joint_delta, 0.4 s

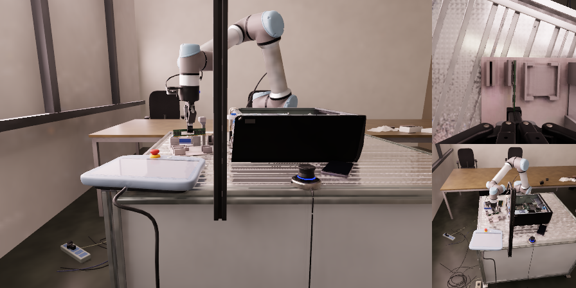R joints 43 -65 91 -116 -94 -154, 508 -380 104, -10 -3 -99, -95 -29 11, 3. Camera 1559 -277 255, -98 0 -20, 0 100 0

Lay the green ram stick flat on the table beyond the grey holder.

R510507471531480510498
